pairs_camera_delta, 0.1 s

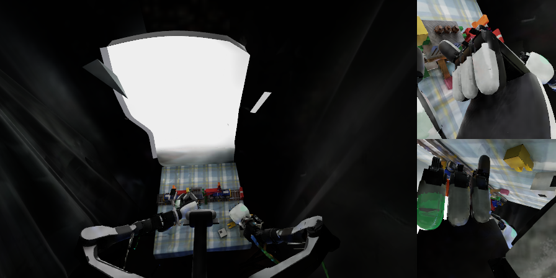R 158 454 1128, -43 71 55, 38 70 -60, 89, tips 48 137 67, 57 20 76, 27 85 -6, 44 78 -15, 57 75 -29. L -113 306 1144, -3 -1 100, 100 -8 3, 21, tips 38 -96 71, 42 -52 77, 19 -77 4, 34 -75 -9, 48 -74 -22. Camera 1183, -3 -64 -77

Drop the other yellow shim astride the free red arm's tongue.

R: position x=-21 y=-11 z=-18 rotation rx=+0.0 ry=-0.9 rz=+0.1 grip=-32 thumb thumb_x=+2 thumb_y=-8 thumb_z=+0 index index_x=+2 index_y=+8 index_z=-1 middle middle_x=+0 middle_y=+0 middle_z=+0 | L: position x=+0 y=+0 z=+0 grip=+6 thumb thumb_x=+0 thumb_y=+1 thumb_z=+0 index index_x=+0 index_y=+0 index_z=+0
